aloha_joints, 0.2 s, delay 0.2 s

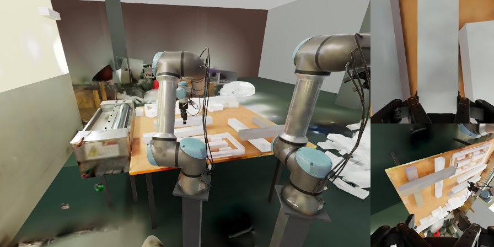R joints 16 -89 79 -44 -50 -98, 393 -494 432, 50 61 -61, -35 79 51, 88. L joints 95 -62 94 -122 -90 -110, 617 426 65, 0 0 -100, -90 -43 0, 63. Camera -648 123 597, 90 21 -39, 22 -98 -1
[1.667, -1.084, 1.643, -2.128, -1.571, -1.920, 0.72, 0.280, -1.547, 1.375, -0.768, -0.867, -1.716, 1.00]

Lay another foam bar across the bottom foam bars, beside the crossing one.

[1.667, -1.126, 1.607, -2.053, -1.571, -1.920, 0.27, 0.280, -1.547, 1.375, -0.768, -0.867, -1.716, 1.00]
